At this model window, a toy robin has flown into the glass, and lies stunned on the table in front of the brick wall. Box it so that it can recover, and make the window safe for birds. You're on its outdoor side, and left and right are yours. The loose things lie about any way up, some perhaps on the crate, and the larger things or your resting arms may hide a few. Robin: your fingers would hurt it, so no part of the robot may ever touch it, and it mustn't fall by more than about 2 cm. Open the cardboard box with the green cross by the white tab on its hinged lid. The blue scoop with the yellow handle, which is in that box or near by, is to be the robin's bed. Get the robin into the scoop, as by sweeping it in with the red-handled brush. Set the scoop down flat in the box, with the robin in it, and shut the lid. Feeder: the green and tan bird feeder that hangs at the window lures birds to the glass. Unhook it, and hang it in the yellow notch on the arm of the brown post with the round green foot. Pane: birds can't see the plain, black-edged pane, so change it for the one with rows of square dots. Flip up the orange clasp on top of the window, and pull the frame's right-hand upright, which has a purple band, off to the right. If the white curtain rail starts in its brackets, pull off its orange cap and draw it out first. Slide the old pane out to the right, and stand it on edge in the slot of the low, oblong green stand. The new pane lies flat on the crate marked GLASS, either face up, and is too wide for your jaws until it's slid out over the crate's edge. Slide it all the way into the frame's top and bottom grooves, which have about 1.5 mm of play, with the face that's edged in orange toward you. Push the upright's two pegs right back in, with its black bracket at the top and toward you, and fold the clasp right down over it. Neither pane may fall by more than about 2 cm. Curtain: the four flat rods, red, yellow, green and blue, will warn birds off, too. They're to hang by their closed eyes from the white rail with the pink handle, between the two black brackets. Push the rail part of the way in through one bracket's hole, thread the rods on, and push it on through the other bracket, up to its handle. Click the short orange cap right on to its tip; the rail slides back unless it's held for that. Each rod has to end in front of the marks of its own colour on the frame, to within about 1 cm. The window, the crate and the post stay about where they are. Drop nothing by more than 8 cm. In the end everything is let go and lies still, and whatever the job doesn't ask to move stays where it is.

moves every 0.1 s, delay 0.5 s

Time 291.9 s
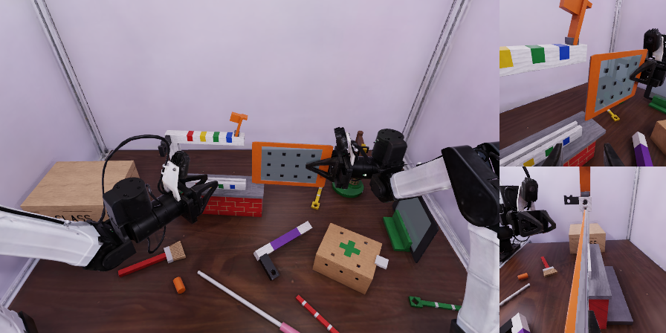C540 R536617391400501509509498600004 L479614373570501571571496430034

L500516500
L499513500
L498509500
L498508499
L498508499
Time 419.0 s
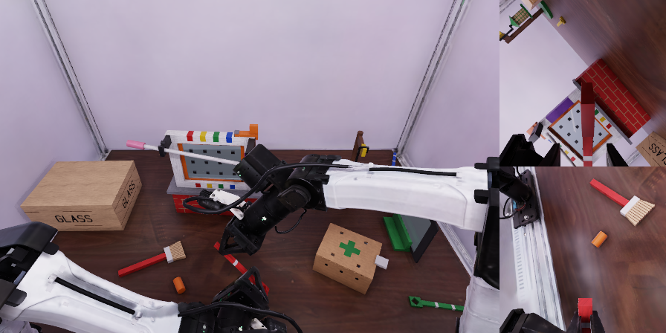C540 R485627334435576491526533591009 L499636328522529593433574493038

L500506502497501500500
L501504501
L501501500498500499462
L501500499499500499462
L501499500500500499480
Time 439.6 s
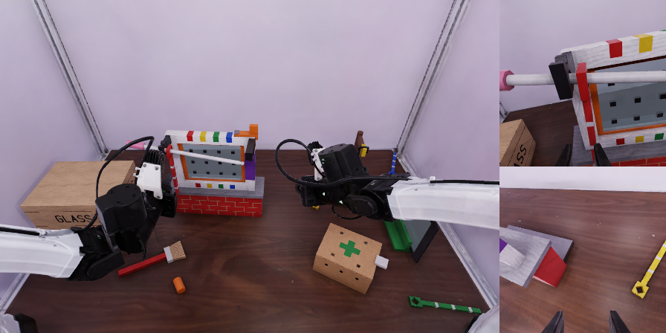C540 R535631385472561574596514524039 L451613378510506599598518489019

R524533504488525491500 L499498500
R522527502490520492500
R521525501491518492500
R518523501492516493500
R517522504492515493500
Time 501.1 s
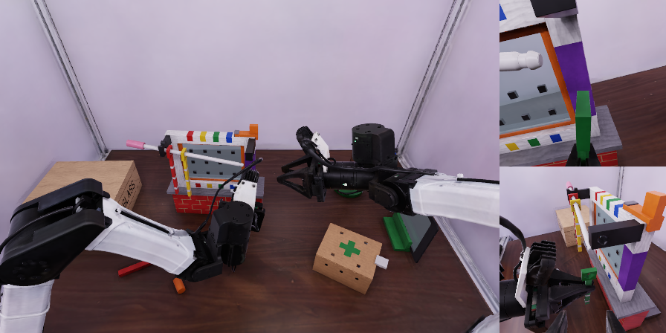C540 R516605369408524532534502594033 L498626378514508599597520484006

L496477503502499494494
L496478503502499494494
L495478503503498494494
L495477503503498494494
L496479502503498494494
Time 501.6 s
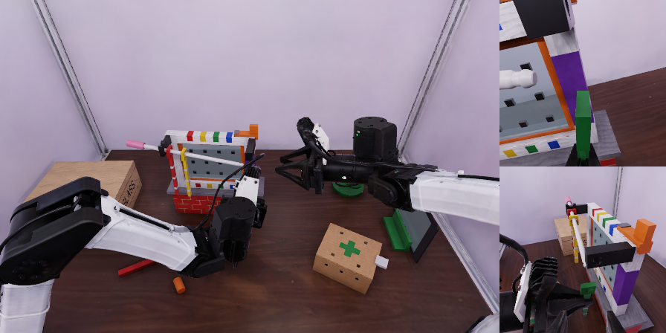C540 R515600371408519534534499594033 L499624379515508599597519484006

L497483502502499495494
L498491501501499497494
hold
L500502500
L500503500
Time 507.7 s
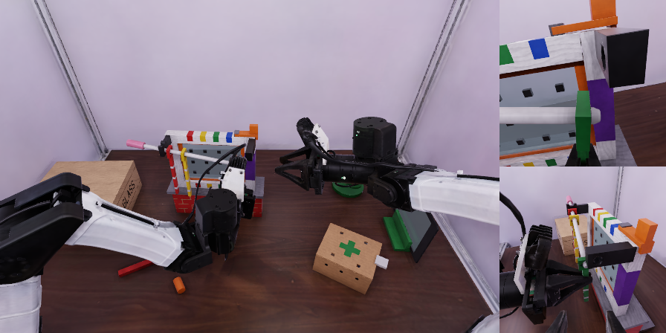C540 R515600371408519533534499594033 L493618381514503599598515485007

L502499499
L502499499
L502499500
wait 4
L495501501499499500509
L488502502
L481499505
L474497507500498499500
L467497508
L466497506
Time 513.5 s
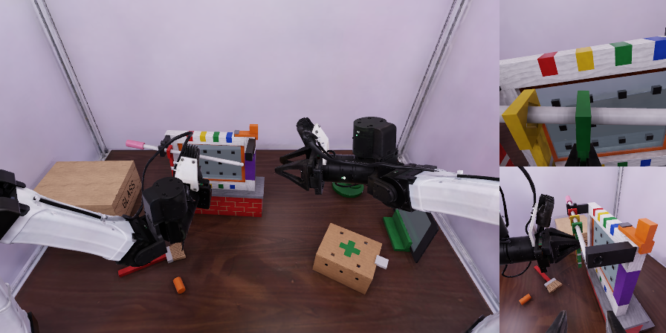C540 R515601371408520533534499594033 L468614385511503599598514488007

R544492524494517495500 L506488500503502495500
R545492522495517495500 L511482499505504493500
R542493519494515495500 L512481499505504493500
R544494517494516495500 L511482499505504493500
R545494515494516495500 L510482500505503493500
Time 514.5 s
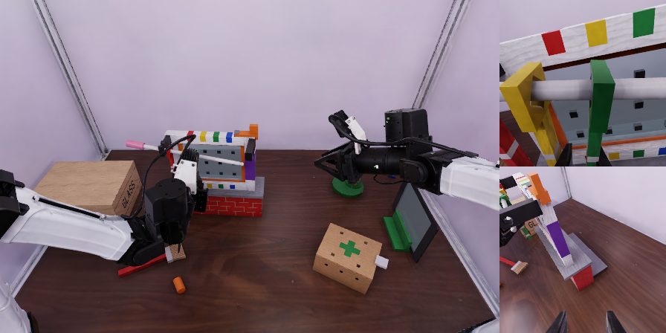C540 R544607384428542555564512575033 L465617386507507599598519492019

R547493508494517495500 L488500479499497501500
R543492508495516496500 L488502481499497501500
R543497511495517496500 L489504485499498502500
R543501515494518496500 L491507488498499503500
R540503517494518497500 L491508490498499503500
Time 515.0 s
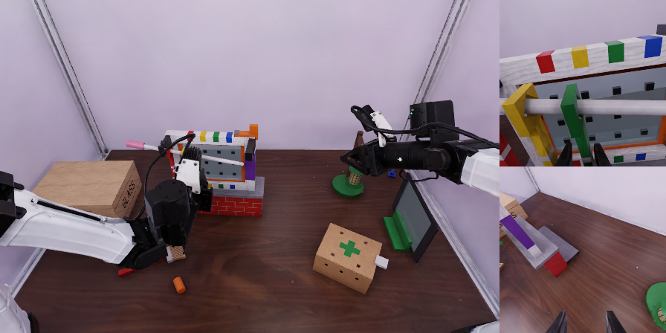C540 R561607387441551563578515560033 L469614381510503599598514489019

R540508524493519497505 L491506493498499502500
R539513528492520497505 L492506494498498503500
R535513526493519497500 L492507496498498503500
R534514528493519498500 L492508496498498504500
R533515529493519498500 L492508496498498503500
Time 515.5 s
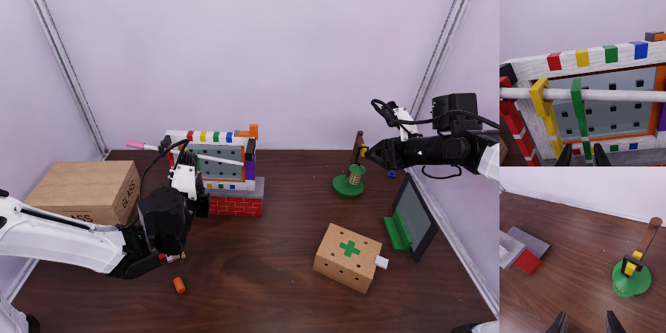C540 R577607390457557570589514543033 L468612377511503599599513489019

R531514530494518498500 L492508496498498503500
R532520530494519497500 L493507497498498503500
R533522529494520497500 L496506498499499503500
R532520529494519497500 L498505499
R533520532496520497500 L499504500
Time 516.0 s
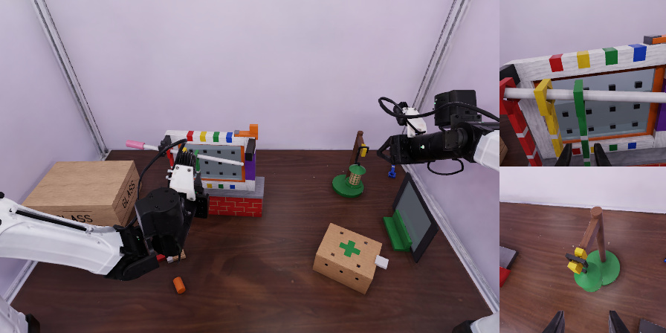C540 R587613398472565571596515524038 L468612376511502599599512489019

R534520532497520496500
R533520530497519496500
R535521531498520496500
R536521532499520495500
R536520530500520495500
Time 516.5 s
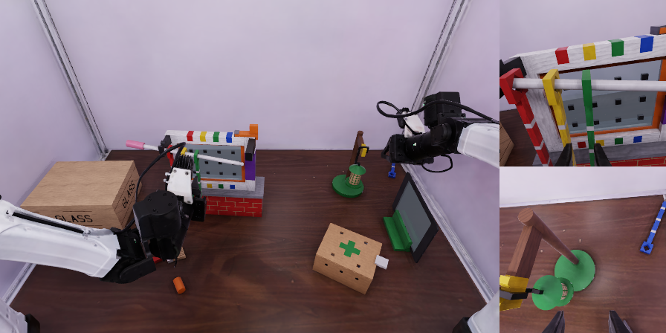C540 R597623408488573567599514502038 L466614375509504599599514490019

R536522529500520495500
R535523528500519495500
R533521526501518495500
R527513521502514495500
R522511518502512496500
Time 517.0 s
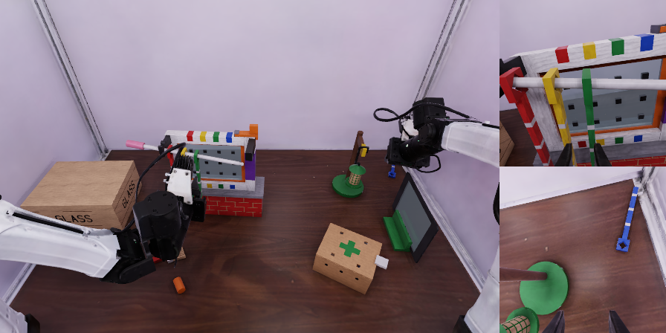C540 R606636417504579561598509482038 L466614375509504599598514490019

R518507517502510496500
R516507518502509496500
R515509515502508496500
R514508512501507497500
R512504510502506497500
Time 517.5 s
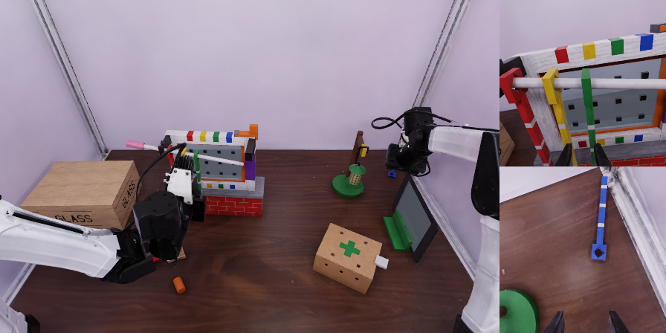C540 R614646422516582556595504468038 L466614375509504599598515490019

R510501512503505497500
R509502511502504497500
R508504512502504498500
R506505512502503498500
R506504510502503498500
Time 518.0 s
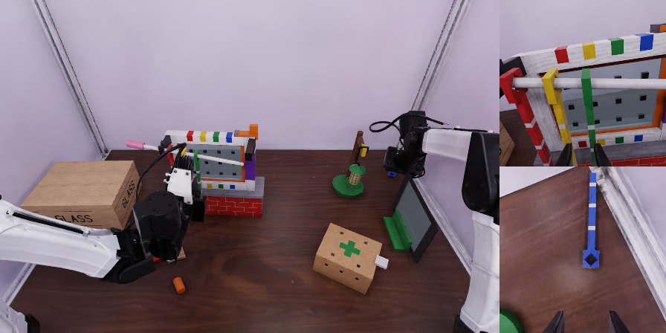C540 R616651425521582553592501462038 L466614375509504599598515490019

R506500509502503498500
R506497509503503498500
R506496509503503498500
R506497508503503498500
R506497508503503497500
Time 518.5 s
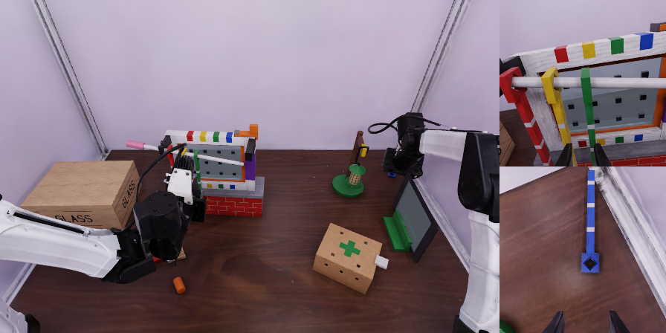C540 R617654426521583552592501461038 L466614375509504599598515490019

R505497507503503498500
R504498505502502498500
R502498503
R501499502
hold
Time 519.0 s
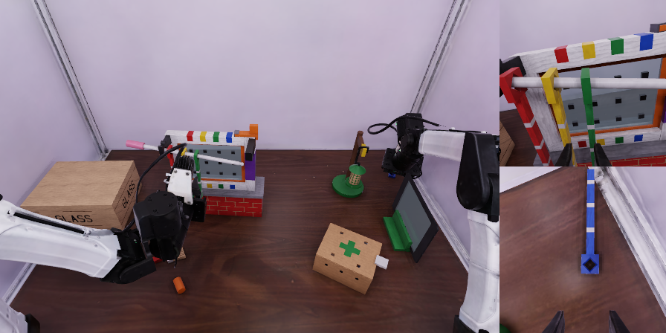C540 R617654427522582552592500460038 L466614375509504599598515490019

hold
hold
hold
R502508507500499500500
R504516514501498499500
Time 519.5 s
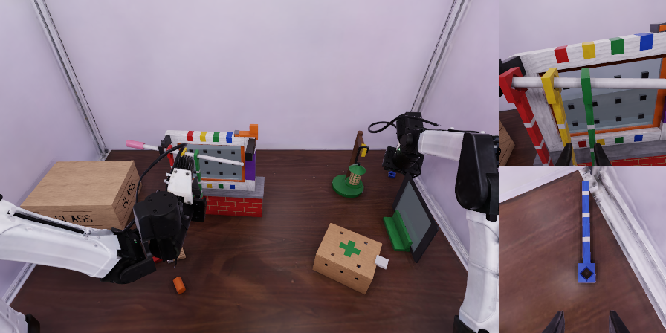C540 R619653428525581553591499458038 L466614375509504599598515490019

R504515513
R505518510
R506514508
R507511510500498499500
R506507508
R506507506
R505506504500499500500
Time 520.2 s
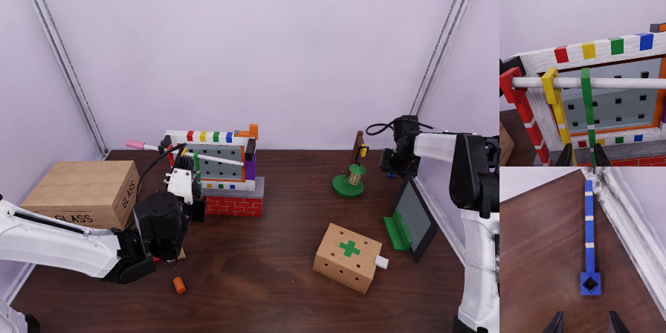C540 R619659431525581553591499458038 L466614375509504599598515490019

R505506505
R504505504
R504506504
R504506504500499501500
R505506505
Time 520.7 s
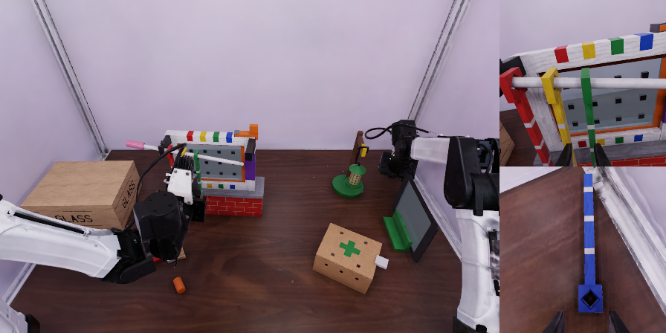C540 R620662434526581553591499458038 L466614375509504599598515490019

R504505504
R503503502
hold
hold
hold
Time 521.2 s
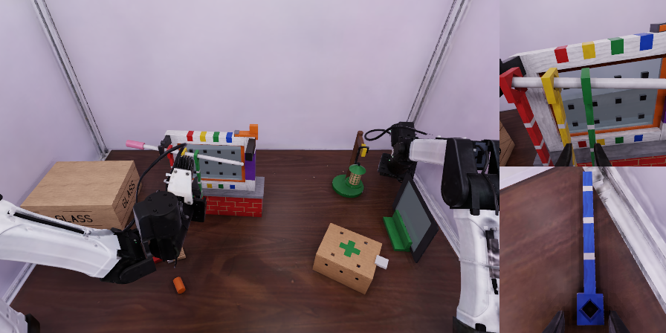C540 R621665436526581553591499458038 L466614375509504599598515490019

hold
hold
hold
hold
hold
R499500500500501500489
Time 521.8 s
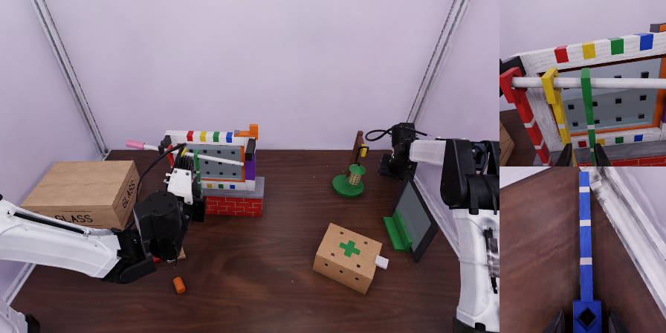C540 R622666436526581553590499457038 L466614375509504599598515490019

R500500500500501500489
R500500500500501500492
hold
hold
hold
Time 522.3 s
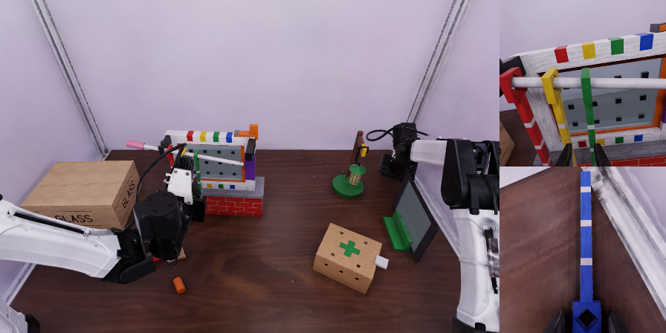C540 R622666436524581553591500459035 L466614375509504599598515490019

R500501499500501500492
R500500499500501500492
R500500499500501500495
hold
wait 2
R500500499499500500478
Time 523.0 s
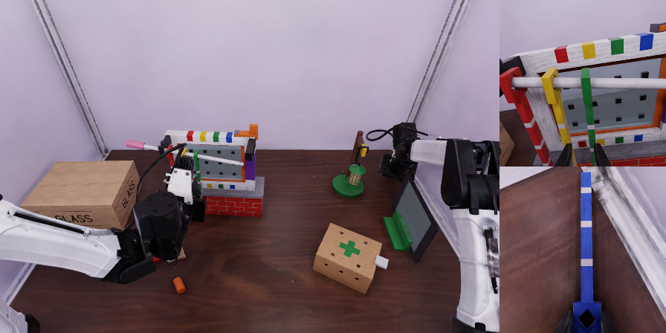C540 R622666437524581554591500459022 L466614375509504599598515490019

R500500499499500500478
R500500499499500500479
hold
hold
R500491492496500500490
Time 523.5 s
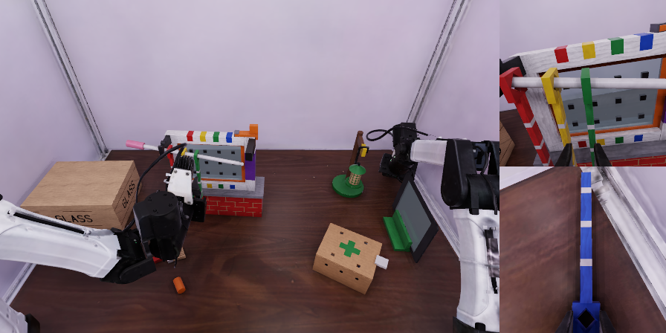C540 R622666437525581554591500458022 L466614375509504599598515490019

R499482486493500500490
R499473490496500500490
R499466494499500500490
R500464500502500500490
R501462505505500499490
R501464506506500499490
R501468504505500499490
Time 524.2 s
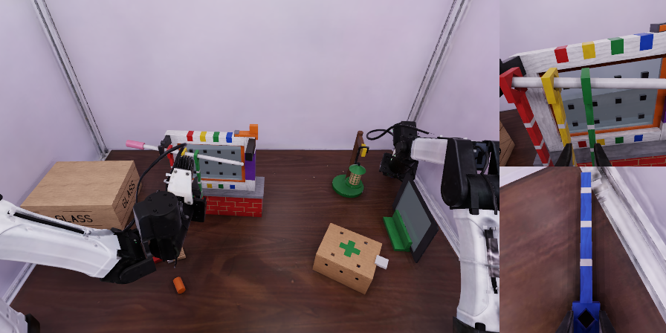C540 R622665435524583550591499458022 L466614375509504599598515490019

R500472501504500499490
R500472501504500500490
R500473502505500500490
R501473502505500500490
R500475502505499500490
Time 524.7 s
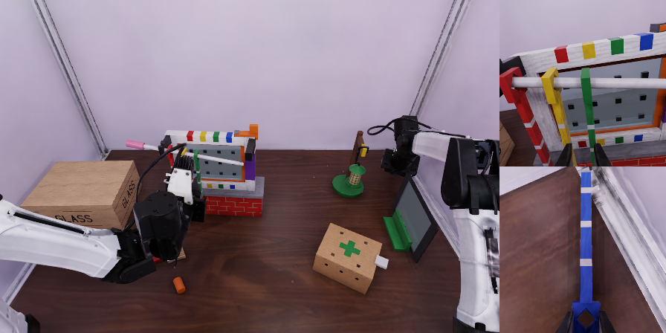C540 R622662436525583550591498458022 L466614375509504599598515490019

R500481502503499500490
R499494500
R498506499
R498511498
R499510498
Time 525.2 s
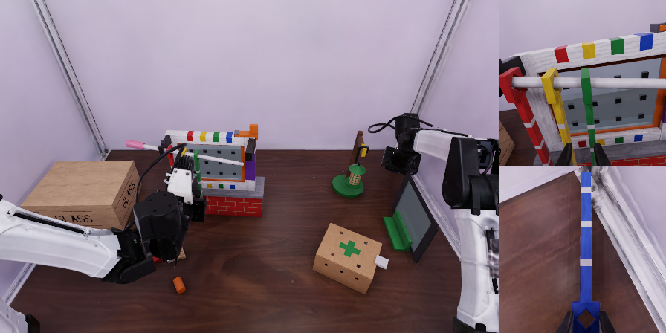C540 R623656436525582552591499458022 L466614375509504599598515490019

R499510499
R499509499
R498509499
R499509499
R499508499
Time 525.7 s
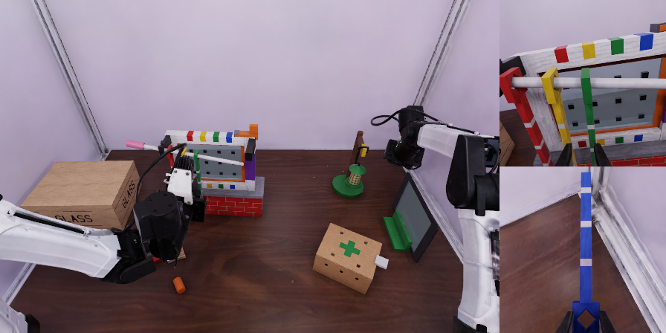C540 R623652437525580554591500458022 L466614375509504599598515490019

R500508499
R499508499
R500507499
R500504500
hold
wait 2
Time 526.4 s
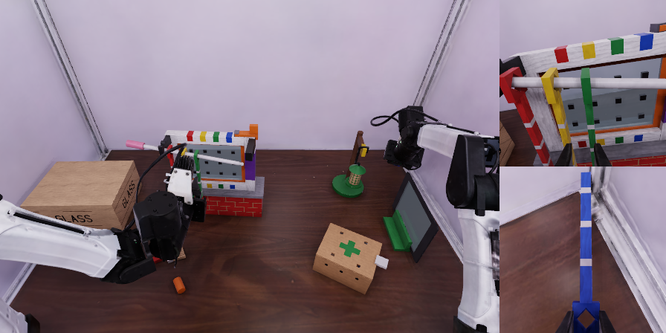C540 R622653437525581553591500458022 L466614375509504599598515490019

hold
R487498492498497502490 L505496496502504504500
R474498484496493505490 L509492493504508507500
R468498479494491506490 L512490491505511509500
R466483473496490506490 L512492486505512511500
R466461475500490506490 L511491483505513512500
R468445475503491506490 L510490480506513512500
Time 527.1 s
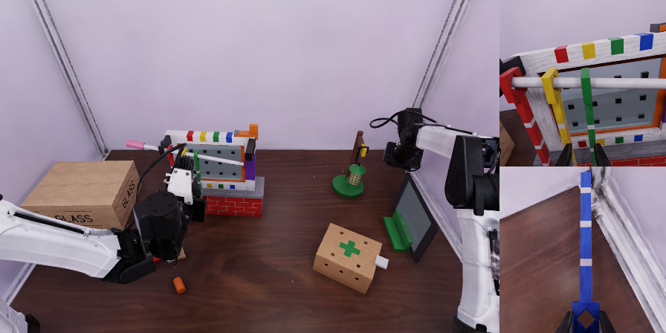C540 R622655436524581553591500458022 L466614375509504599598515490019

R471439475505491505490 L508490480506513512506
R472446471504491505490 L508491479506513512506
R471456466501491505490 L508494479505513513500
R478471474500493504490 L507492484504510509500
R478473473500493504490 L507493484504510510500
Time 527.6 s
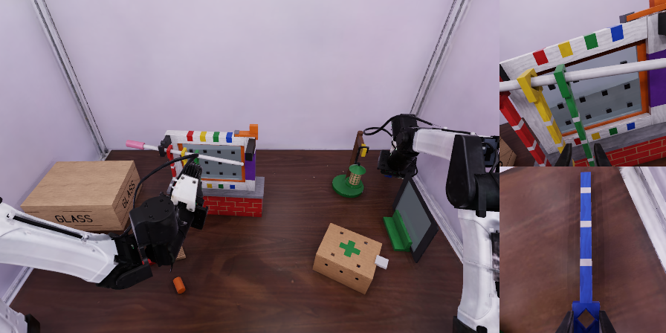C540 R613657429515587547594503466022 L469615372519504598594529480019

R478473469500492505490 L507497484503510512500
R475469462500491505490 L507501480503512515500
R479469470501493504490 L505501484502510512500
R478467470502493504490 L506501484502510512505
R477471468501492505490 L506502483502511513505
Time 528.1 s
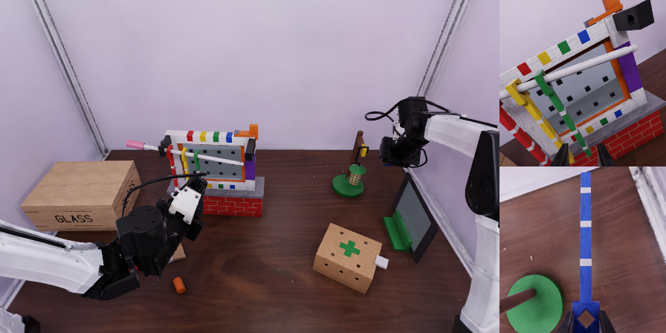C540 R605640422506585552596509475022 L471615367531503595585544471024

R475474460500491505490 L507503480503512514500
R479478467500493505490 L505502484502510511500
R479476466501493505490 L506501484502510511500
R479477464500493505490 L506502484502511512500
R476479456499491505490 L506502481503513514500
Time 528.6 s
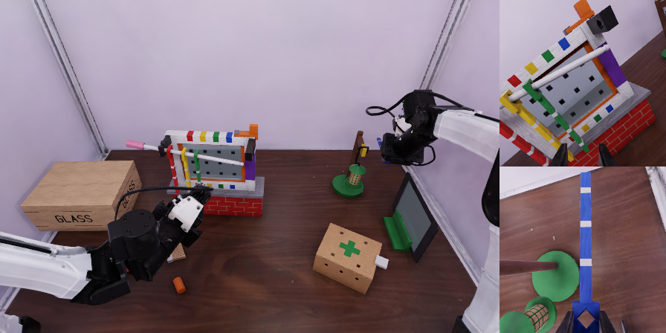C540 R598631412498585553598513483022 L473616362541506591573557463029

R480482465500493504490 L505502484503510511500
R478481465500493505490 L506502484503511511505
R477483464500494506490 L507502484503512512505
R474486459498494507490 L507501483503513513500
R468485457499493507490 L509494483504514513500
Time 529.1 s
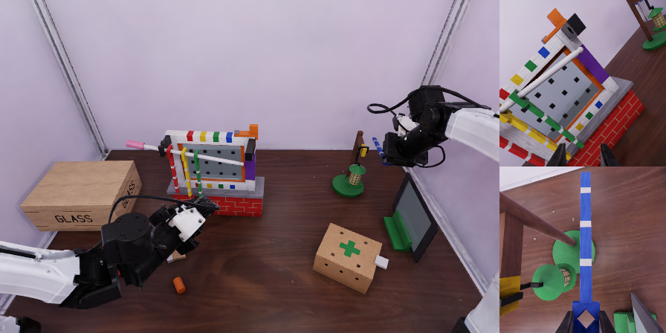C540 R591624401490585552598518490022 L474616357550510586560567457029

R463484460500493507490 L511491483504514513500
R463488465499493507490 L512488484505514512500
R457493469498491507490 L513486485505514511506
R450496472497489507490 L512487486505514511506
R449500473497489507490 L510489486505514511500
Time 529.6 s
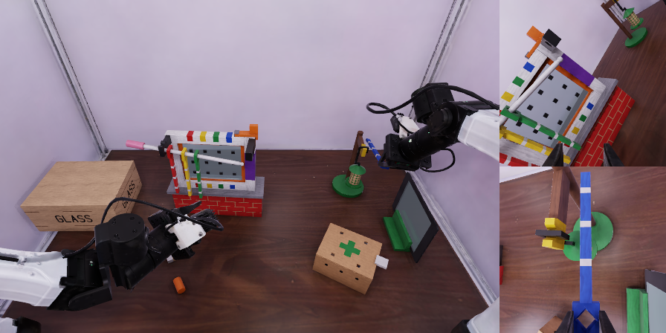C540 R583617390482583552597522498022 L476617352558514580545576453033

R453501474496492506490 L508491488504513512500
R456501475496493506490 L506490490505512512500
R456500476496493505490 L505489492505512512500
R456499478497493505490 L505490491505512512500
R456498480497494504490 L504490491504512512500
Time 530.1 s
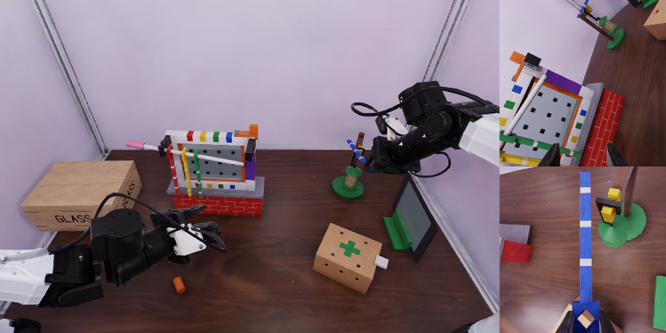C540 R569613382473582550596526509022 L478616348566521572527583452039

R457497483497494503490 L504490491504512512500
R458498483497495503490 L504489491504511511500
R459496482498495503490 L504488492505511510500
R461496478498495503490 L505487491505511509500
R473494486499498503490 L503487494504508506500
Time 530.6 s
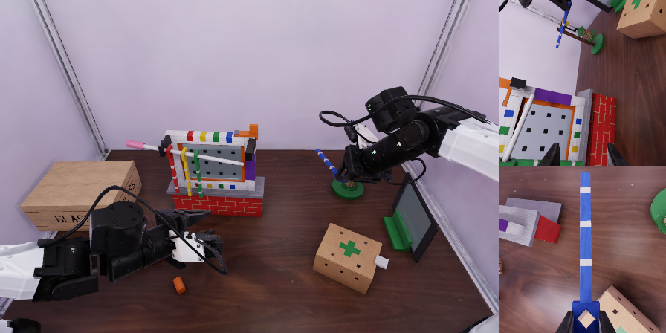C540 R550614373463583542593531522022 L480616344572530563504588453039

R474494485499498503490 L503488494503507505500
R473495483499498503490 L503489494503506504500
R465495476499495503490 L503488494503506504500
R471494481499496503490 L503488495503505502500
R472494482499497503490 L503489496502504501500
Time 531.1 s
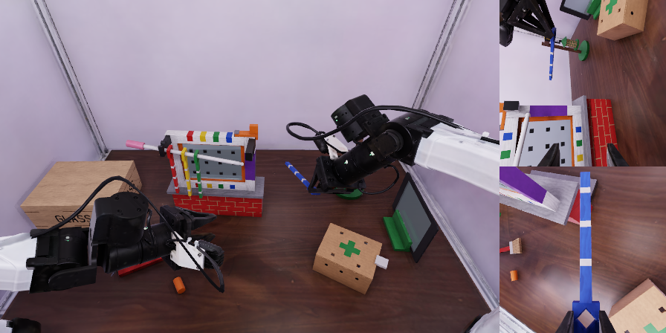C540 R533615364456584533589534532022 L482616342574538555486589457039

R473494481499497503490 L503490496502503500500
R468494474499496503490 L504489496
R473494478499496503490 L504488497
R474494478499497503490 L504487497
R475494478499497503490 L504487497
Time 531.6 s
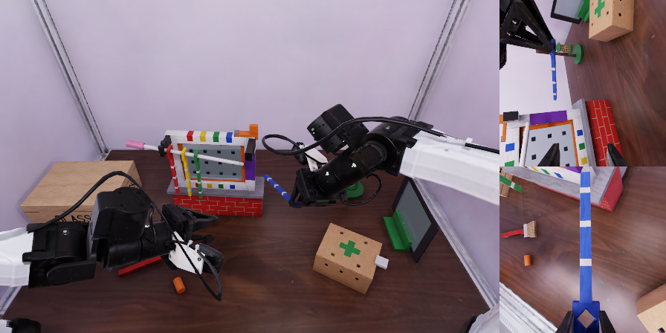C540 R523616357454584527586535537022 L482616341574542552479589460039

R473494475499496503490 L504487498
R475494477499496503490 L504487498
R480492481500497503490 L503489498
R484491486500498503490 L502493498
R485490486501498503490 L500497499
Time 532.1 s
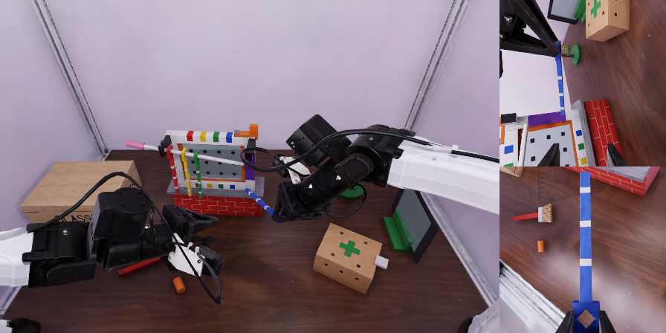C540 R514617347451585521583537543022 L482616340574543552477589460039

R486490487501498503490 L500497499
R489492490501499503490 L499497500
R491492493 L500498500
R491491495501500503490
R491490494501500503490
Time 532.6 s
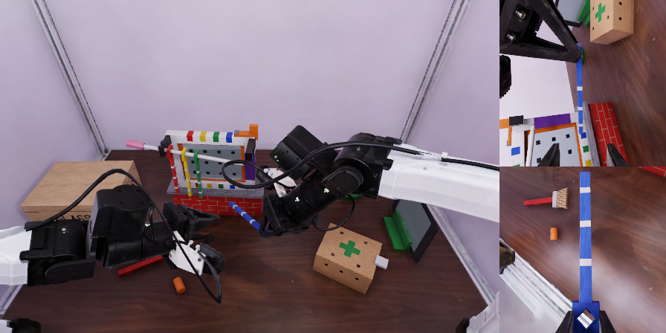C540 R506617338449585515578538549022 L483614340575541551478589461039

R491490494502499503490
R492490494502499503490
R494491497502500503490
R495491500501501503490
R496491501501501503490
